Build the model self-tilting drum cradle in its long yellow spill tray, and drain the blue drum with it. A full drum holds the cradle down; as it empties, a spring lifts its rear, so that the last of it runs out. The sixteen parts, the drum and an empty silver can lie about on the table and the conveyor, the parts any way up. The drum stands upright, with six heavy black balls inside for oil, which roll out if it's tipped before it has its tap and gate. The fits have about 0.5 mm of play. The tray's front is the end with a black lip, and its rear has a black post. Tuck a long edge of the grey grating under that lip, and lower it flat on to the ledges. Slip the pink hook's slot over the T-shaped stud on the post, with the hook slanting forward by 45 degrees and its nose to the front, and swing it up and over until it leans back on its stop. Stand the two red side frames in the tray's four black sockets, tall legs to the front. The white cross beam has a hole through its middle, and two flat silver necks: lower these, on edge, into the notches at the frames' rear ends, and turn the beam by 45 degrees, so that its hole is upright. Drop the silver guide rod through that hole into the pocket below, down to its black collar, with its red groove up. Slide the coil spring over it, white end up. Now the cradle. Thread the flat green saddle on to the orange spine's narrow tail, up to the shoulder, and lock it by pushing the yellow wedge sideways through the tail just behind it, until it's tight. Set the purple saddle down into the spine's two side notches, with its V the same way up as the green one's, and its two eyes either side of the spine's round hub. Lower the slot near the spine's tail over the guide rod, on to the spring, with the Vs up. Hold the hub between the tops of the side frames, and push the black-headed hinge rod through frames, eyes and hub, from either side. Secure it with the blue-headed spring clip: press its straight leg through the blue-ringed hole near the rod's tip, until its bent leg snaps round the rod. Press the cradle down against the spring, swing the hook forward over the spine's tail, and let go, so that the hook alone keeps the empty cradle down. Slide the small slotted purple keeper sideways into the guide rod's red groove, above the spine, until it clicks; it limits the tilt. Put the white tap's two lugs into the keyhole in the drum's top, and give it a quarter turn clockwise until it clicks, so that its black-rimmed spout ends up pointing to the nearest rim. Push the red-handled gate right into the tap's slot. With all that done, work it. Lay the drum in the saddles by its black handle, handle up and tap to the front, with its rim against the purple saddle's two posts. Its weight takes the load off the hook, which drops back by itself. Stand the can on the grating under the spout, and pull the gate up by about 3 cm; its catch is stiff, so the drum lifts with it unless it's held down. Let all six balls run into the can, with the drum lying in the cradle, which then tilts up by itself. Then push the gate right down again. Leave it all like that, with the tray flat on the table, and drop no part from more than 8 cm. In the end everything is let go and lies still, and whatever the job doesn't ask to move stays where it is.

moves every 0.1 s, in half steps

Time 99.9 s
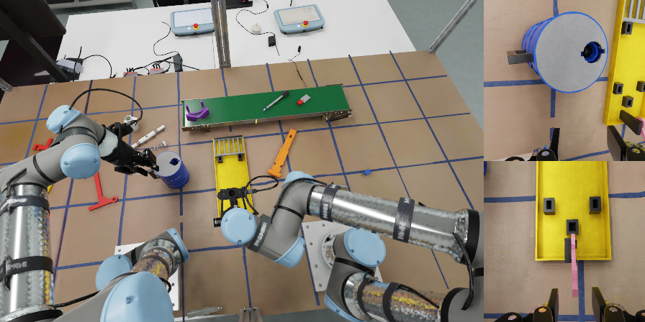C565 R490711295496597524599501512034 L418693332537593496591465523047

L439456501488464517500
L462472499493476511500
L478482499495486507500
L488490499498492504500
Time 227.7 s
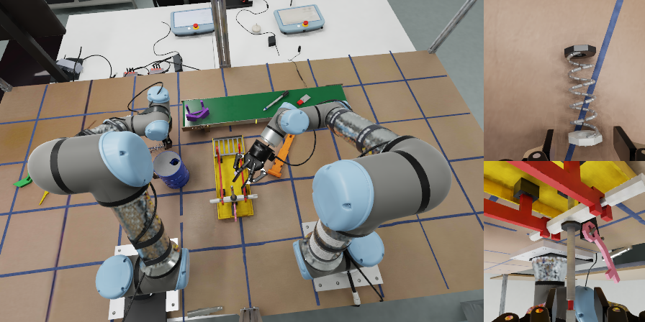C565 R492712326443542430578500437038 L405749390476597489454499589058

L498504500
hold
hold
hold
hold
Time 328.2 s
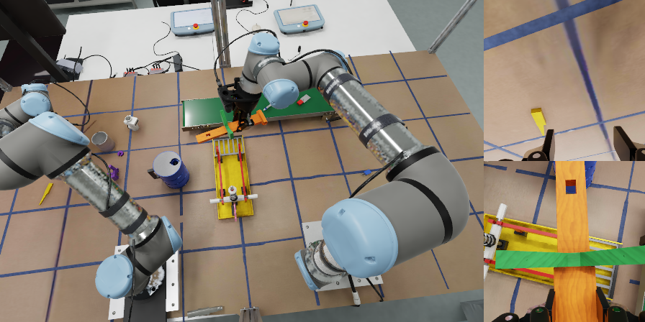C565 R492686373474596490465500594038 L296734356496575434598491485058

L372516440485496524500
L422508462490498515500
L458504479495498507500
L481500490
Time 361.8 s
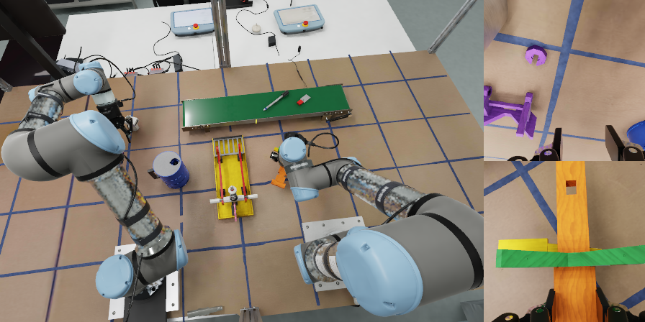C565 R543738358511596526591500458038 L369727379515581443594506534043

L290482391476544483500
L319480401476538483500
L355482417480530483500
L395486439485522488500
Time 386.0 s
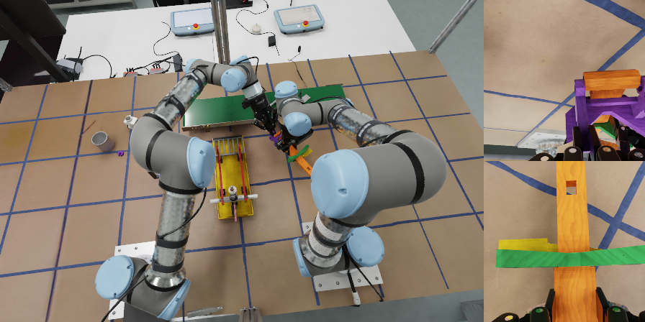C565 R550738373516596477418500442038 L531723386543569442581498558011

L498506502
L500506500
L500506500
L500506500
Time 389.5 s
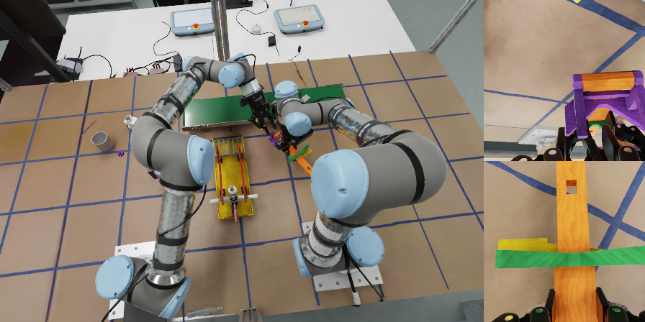C565 R551738373516596477418500442038 L529721389544567441581498558038

L474474531
L476476527
L481484520
L488492515
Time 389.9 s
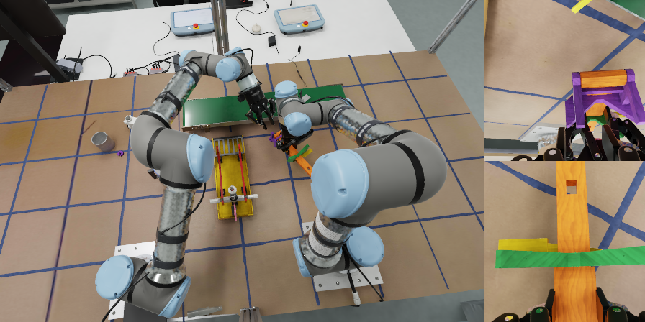C565 R551738373516596477418500442038 L526717392544567441581498558038

L493500509
L495504505
L496506503
L496506501
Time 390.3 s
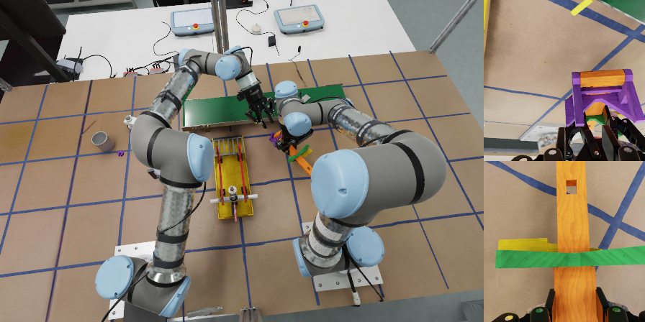C565 R551738373516596477418500442038 L526717393544567441581498558038

L496506501
L498504500
hold
hold
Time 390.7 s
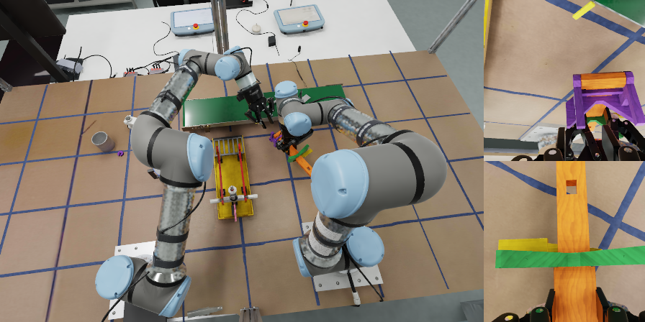C565 R551738373516596477418500442038 L526718393544567440581498558038

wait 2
R500510500
R500518500
R500526500
R500530500
R500532500
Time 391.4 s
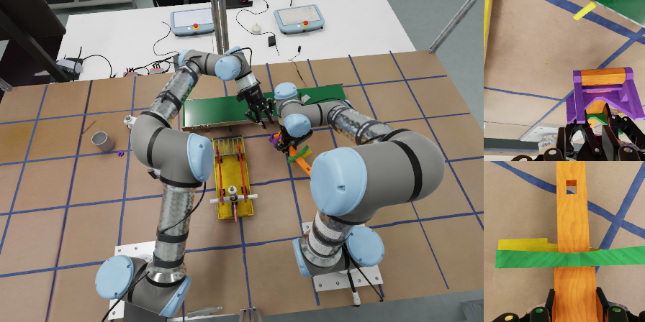C565 R551740373516596477418500442038 L526718393544567440581498558038

R500530500
R500528500498500498490
R500526500
R500524500
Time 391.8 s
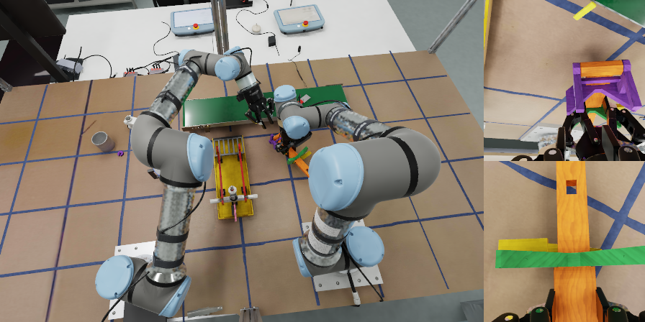C565 R551743373517596476418500442038 L526718393544567440581498558038

R500522500
R500520500
R498516500
R498514498
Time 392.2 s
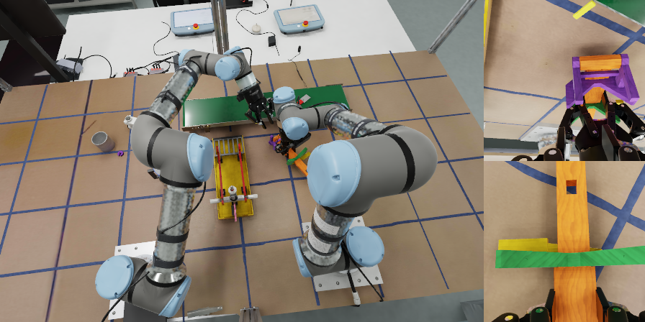C565 R551746373517596476418500442038 L526718393544567440581498558038

R498514498
R500514498
R500512500
R500512500
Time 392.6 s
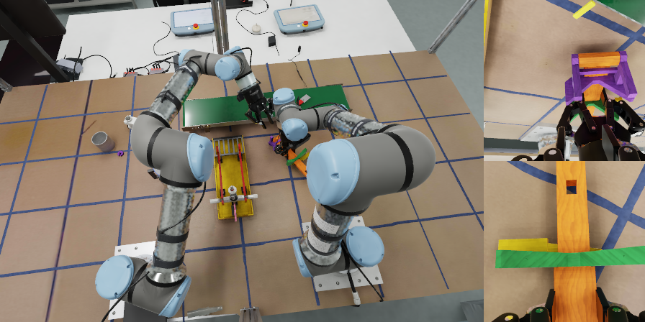C565 R550747373517596476418500442038 L526718393544567440581498558038

R500510500
R500510500
R500510500
R500510500
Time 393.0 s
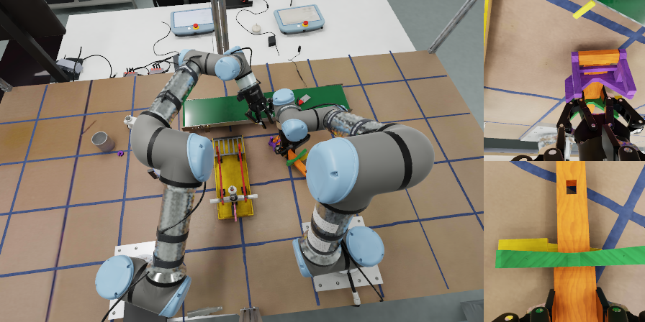C565 R550748373517596476418500442038 L526717393544567440581498558038

R500510500
R500510500
R500510500
R500510500
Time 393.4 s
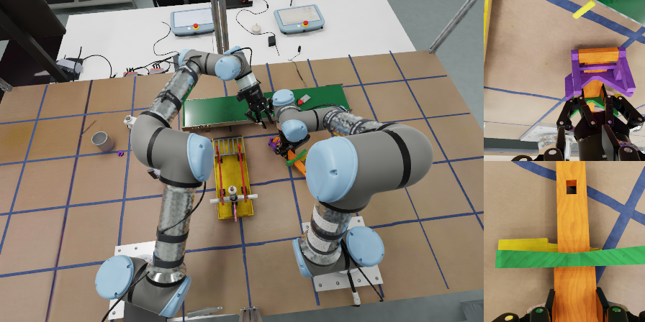C565 R550749373517596476418500442038 L526717393544567440581498558038

R500510500
R500508498
R500506498
R500504498
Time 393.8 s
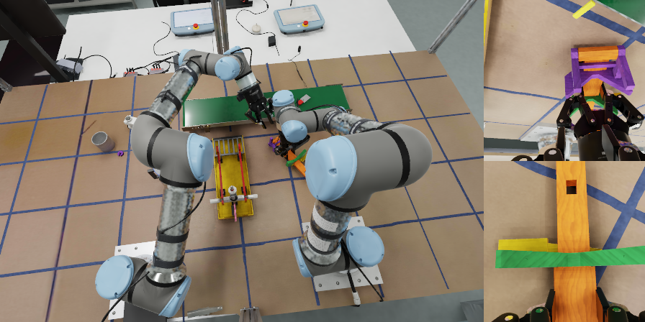C565 R550750373517596476418500442038 L526717393544567440581498558038

hold
hold
R500502500498500500528
R500502500498500500528
R500502500498500500528
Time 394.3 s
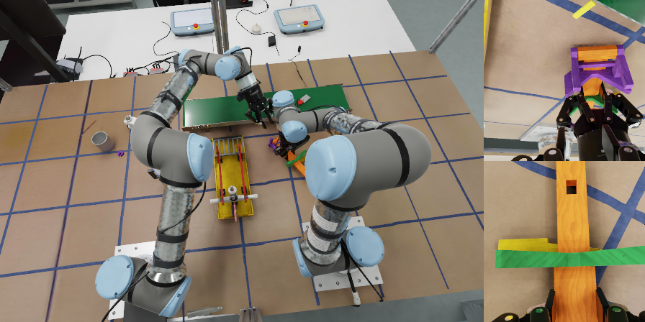C565 R551750373517595476418500442041 L526717393544567440581498558038

R500500502498500500528
R500498502500500500522
R500498502500500500508
hold
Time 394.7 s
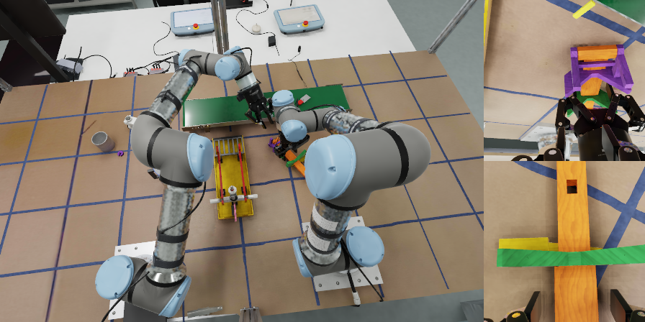C565 R550750373517595475418500442066 L526717393544567440581498558038

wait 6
R498488502
R495478505
R493466507
R491460511
R491458511
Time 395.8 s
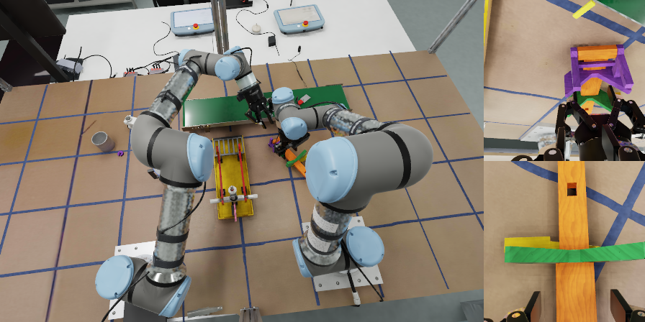C565 R550747374517595475418500442066 L526717393544567440581498558038

R491456511
R491456511
R491454511
R490452513
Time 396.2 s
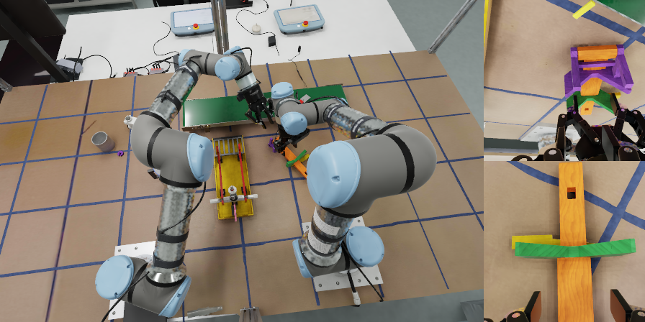C565 R549742375517595475418500442066 L526717393544567440581498558038

R490454513
R493466509
R495478505
R498488504
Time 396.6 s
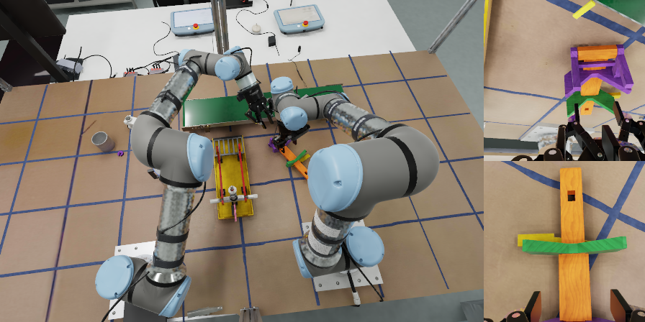C565 R548737377517595475418500442066 L526717393544567440581498558038

R498494502
hold
hold
hold
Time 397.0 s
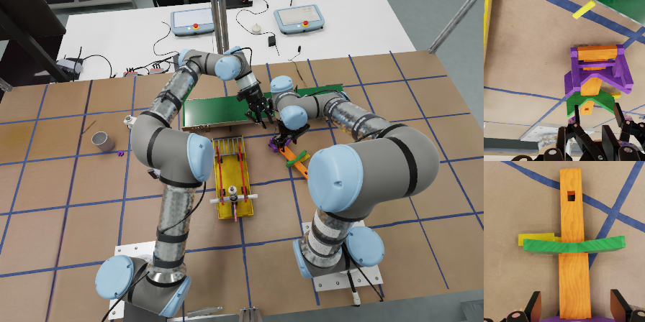C565 R548737377517595475418500442066 L526717393544567440581498558038

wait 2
L473494523500494500500
L402476576500482500500
L310452637500464500500
L321454627500468500500
L257438653500456500500
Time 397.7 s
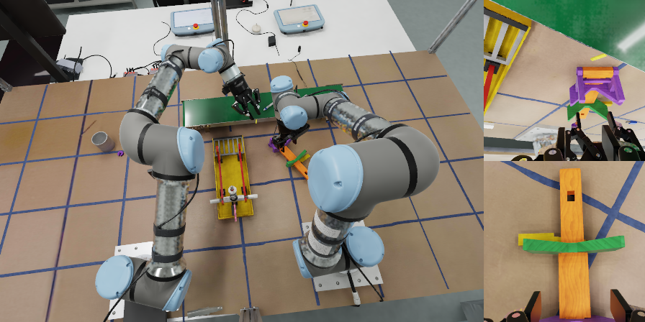C565 R548736377517595475418500442066 L510714405550567445575498566038

L313450612502468500500
L282446616500462500500
L305450595502466500500
L350462570500474500500
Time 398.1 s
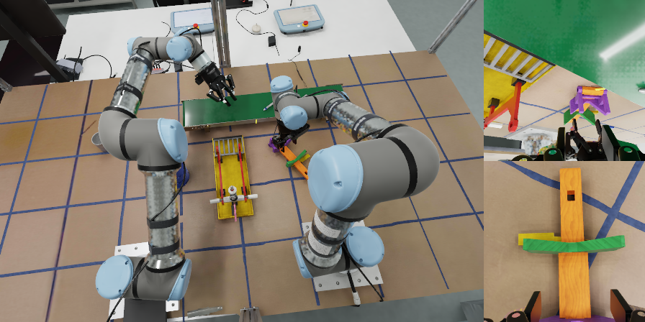C565 R548737377517595475418500442066 L485709419558567453564498577038

L400472544500484500500
L445482523500490500500
L474488513
L487494506
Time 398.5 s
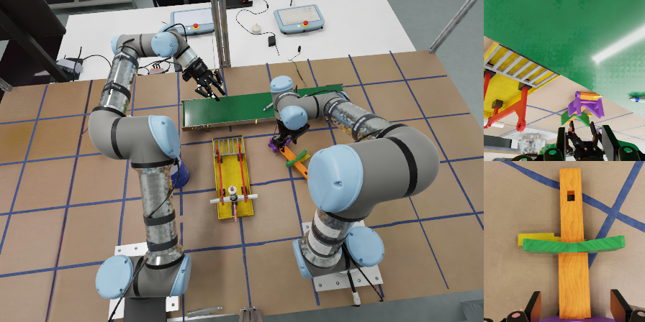C565 R548737377517595475418500442066 L476706423560567456560499580038

L496494503
L498494502
L500496500
hold
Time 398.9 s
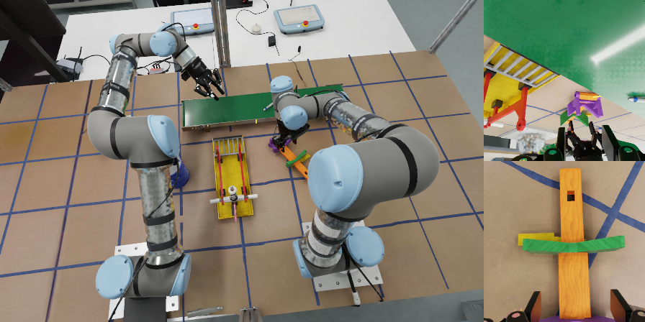C565 R548737377517595475418500442066 L475706423560567457559498581038

hold
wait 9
R500474500
R500426500
R500400500
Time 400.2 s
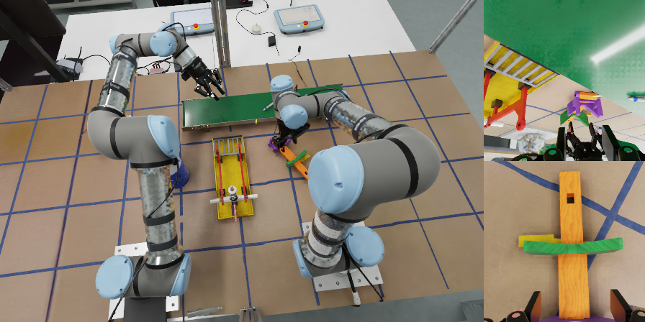C565 R548734377517595475418500442066 L475706423560567457559498581038

R500410502
R500434500
R500460500
R500478502
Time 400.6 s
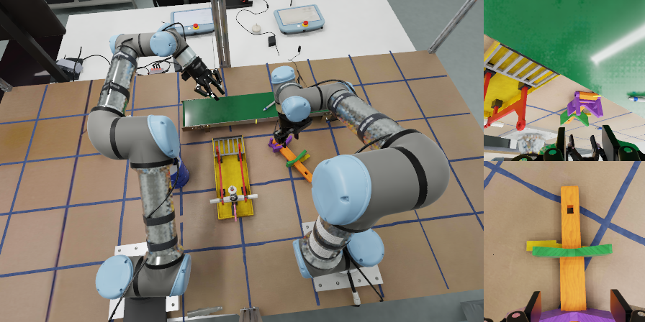C565 R548725377517595475418500442066 L475706423560567457559498581038

R500488502
R500494502
R500496502
hold
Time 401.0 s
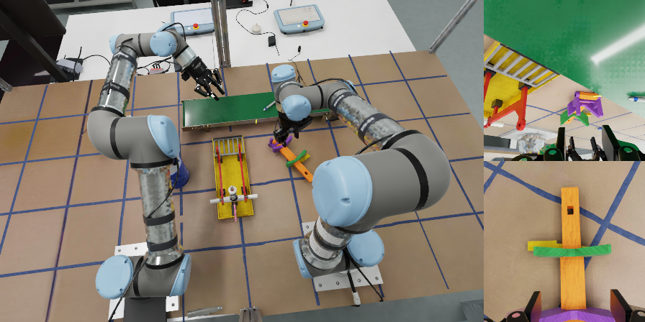C565 R548724377517595475418500442066 L475706423560567457559498581038

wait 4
R497500510502496502500
R488496535505488507500
R475488573509472511500
R457478618516456518500
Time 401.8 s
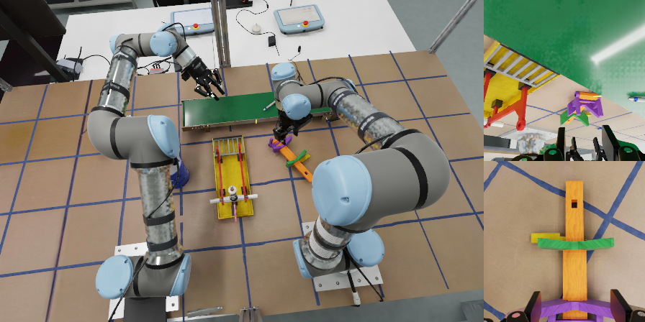C565 R547723381516596478421499438066 L475706423560567457559498581038

R440468658522440521500
R426456688527426524500
R416448707531416524500
R411440715534410520500
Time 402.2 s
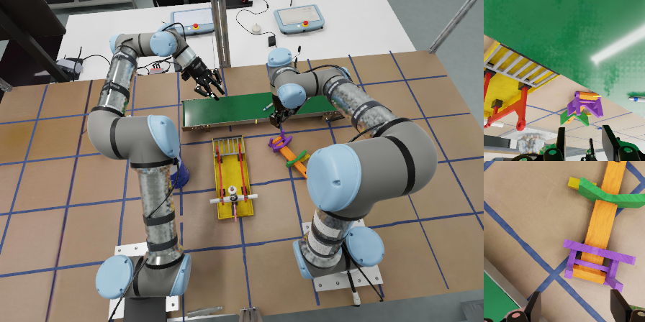C565 R539718402511599492442500419066 L475706423560567457559498581038

R410438708536410517500
R416438689535416512500
R426446660531428508500
R443458620524446505500
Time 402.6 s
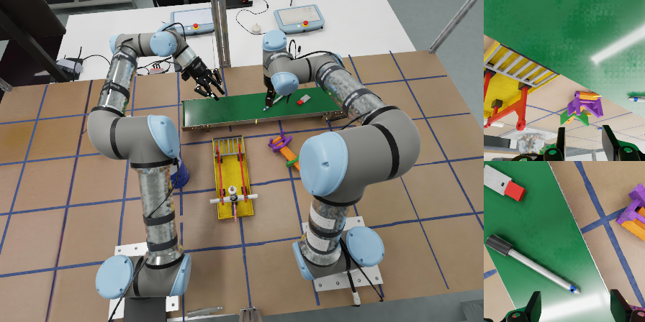C565 R529711425505599510473510404066 L475706423560567457559498581038

R462472578516464502500
R476484543508478501500
R487494523504488500500
R493498509
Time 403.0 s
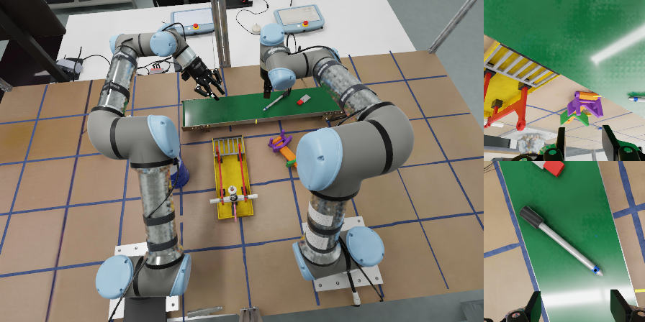C565 R526708432503599515484515402066 L475706423560567457559498581038

R496502503
R498502502
hold
hold
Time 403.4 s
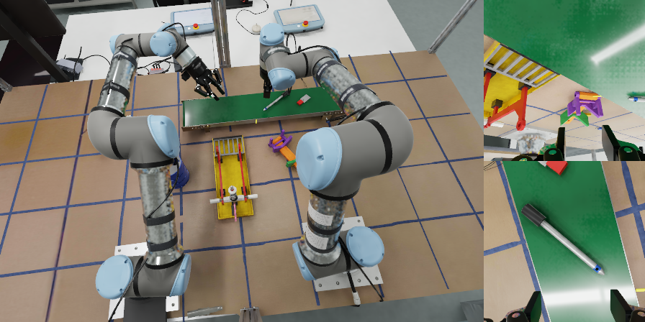C565 R525708433502599515485515402066 L475706423560567457559498581038

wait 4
R531494512500506500500
R614480540500522500500
R727460569500540500500
R714462563500538500500
R798444567500552500500
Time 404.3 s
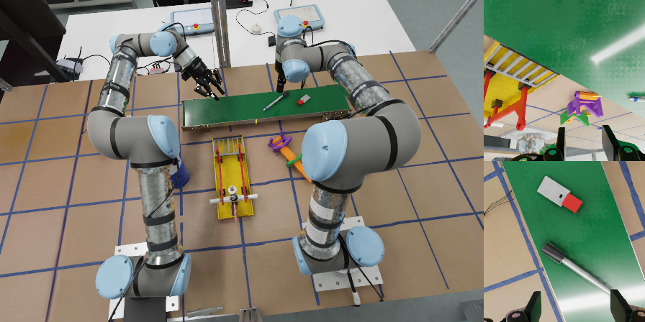C565 R544705439504599515474515405066 L475706423560567457559498581038

R732454547500540500500
R791444538502548500500
R725456524502538500500
R753450511502542500500
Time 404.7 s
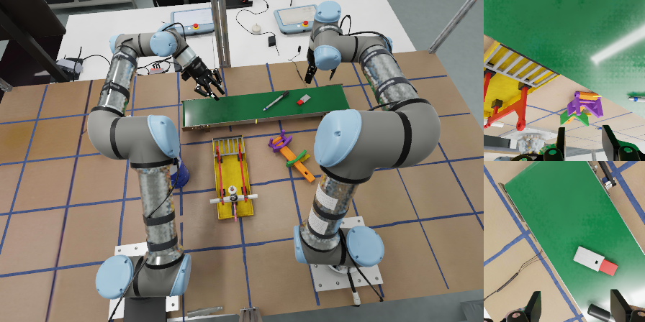C565 R575700445507599514457515411066 L475706423560567457559498581038

R720456501500536500500
R665466498500528500500
R609476496500518500500
R561484498500510500500
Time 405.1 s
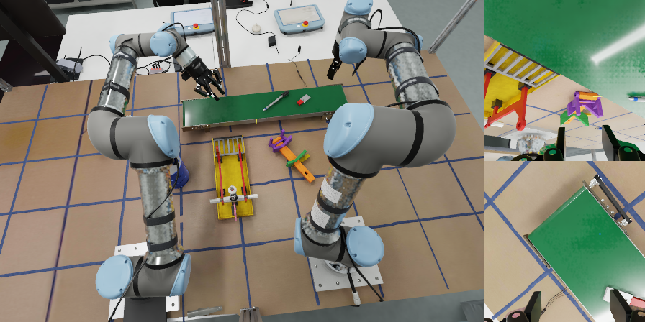C565 R596696445508599513446515417066 L475706423560567457559498581038

R531490498
R514494498
R508494499
R504496499
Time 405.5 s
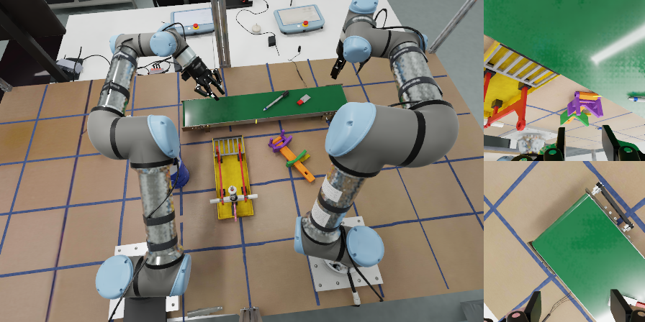C565 R599695445508599513445515418066 L475706423560567457559498581038

hold
hold
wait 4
L515500494506508499500
L556498475518524498500
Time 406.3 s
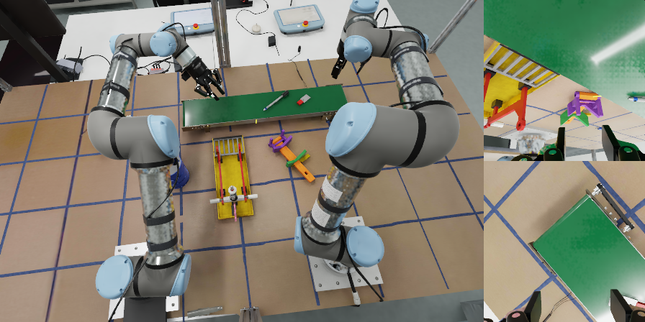C565 R599695445508599513445515418066 L475706423560567457560498580038

L612494443537550497500
L677488403559578493500
L733482364578606490500
L696484383565590492500
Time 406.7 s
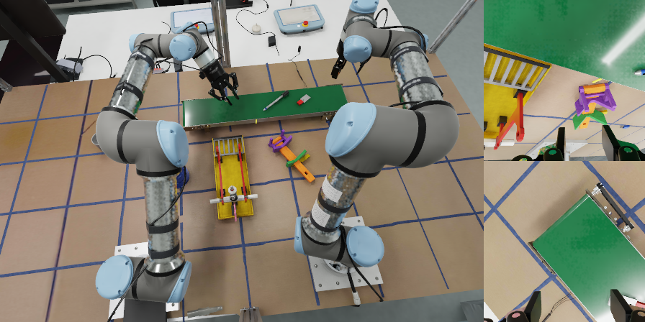C565 R599695445508599513445515418066 L494705414550575457579481558038

L720478354574606489500
L735472328580618486500
L687476356566598488500
L703468330572610485500
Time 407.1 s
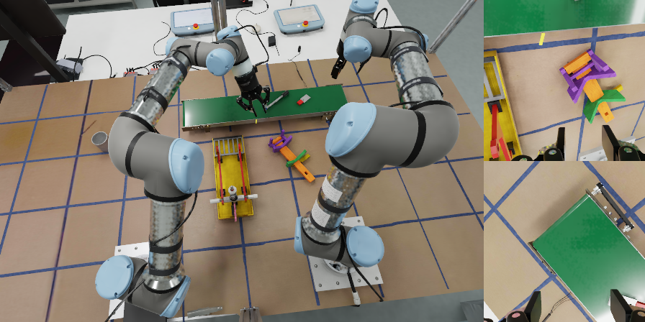C565 R599695445508599513445515418066 L517703398537585462593467516038

L698464315572614485500
L656470350556590487500
L651466341556590487500
L629468355550580488500
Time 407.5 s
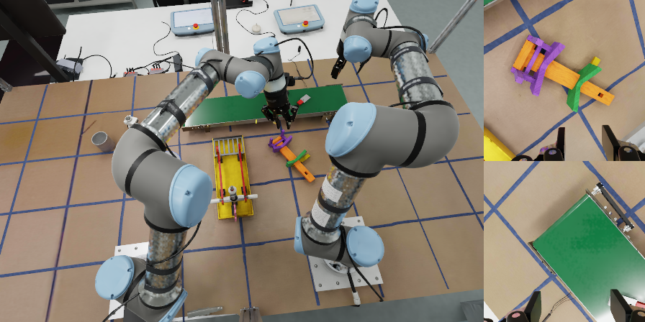C565 R599695445508599513445515418066 L540699377527592473586464464038

L604472376541566491500
L572480410529548494500
L543486445519530496500
L522492470510516497500
